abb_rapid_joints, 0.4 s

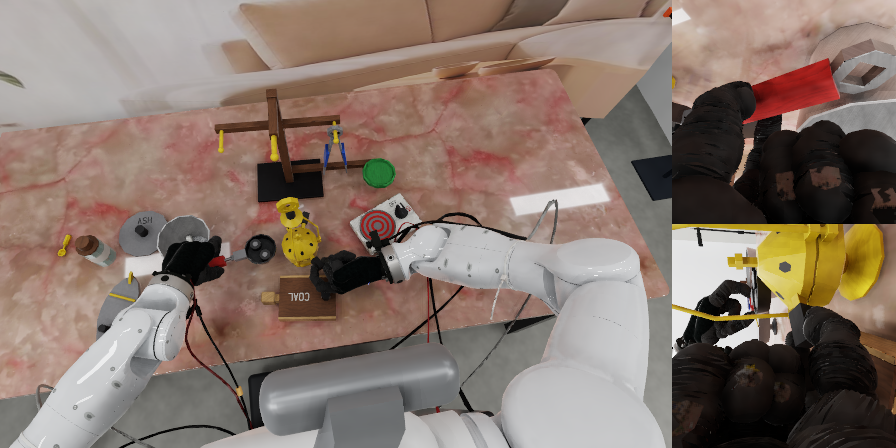R joints -39 -45 -13 -76 -122 33 -49, 355 -37 63, 48 57 -67, 50 -80 -33, 12, tips 18 -133 194, 11 -159 194, 8 -122 130, 21 -121 123, 31 -118 111. L joints 97 -39 -60 -115 49 21 -11, 399 177 88, 12 -55 -83, 98 22 0, 16, tips -2 126 186, -6 161 189, -1 122 125, 9 123 120, 18 125 100. Camera 78 -32 914, 40 -7 -91, -17 -99 0
T_ROB_R: MoveAbsJ [-39.0,-45.4,-12.8,-76.0,-122.4,33.3,-48.6], vmax, fine, tool0;
T_ROB_R: g_MoveTo 11.7;
T_ROB_R: Set_thumb [18.1,-132.9,194.4];
T_ROB_R: Set_index [11.3,-159.4,193.6];
T_ROB_R: Set_middle [8.3,-121.9,129.6];
T_ROB_R: Set_ring [21.2,-120.6,123.3];
T_ROB_R: Set_little [31.4,-118.1,111.2];
T_ROB_L: MoveAbsJ [97.1,-39.2,-59.6,-114.9,48.6,21.4,-11.4], vmax, fine, tool0;
T_ROB_L: g_MoveTo 16.3;
T_ROB_L: Set_thumb [-1.5,125.7,186.4];
T_ROB_L: Set_index [-6.4,161.2,188.9];
T_ROB_L: Set_middle [-0.9,121.8,125.4];
T_ROB_L: Set_ring [8.7,123.0,119.8];
T_ROB_L: Set_little [17.7,124.9,100.4];

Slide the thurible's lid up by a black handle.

T_ROB_R: MoveAbsJ [-37.2,-42.9,-12.5,-80.4,-122.3,30.9,-48.1], vmax, fine, tool0;
T_ROB_R: g_MoveTo 0.0;
T_ROB_R: Set_little [31.5,-118.0,111.4];
T_ROB_L: g_MoveTo 0.0;
T_ROB_L: Set_thumb [-2.3,125.9,186.5];
T_ROB_L: Set_ring [8.8,123.0,119.9];
T_ROB_L: Set_little [17.7,124.8,100.5];
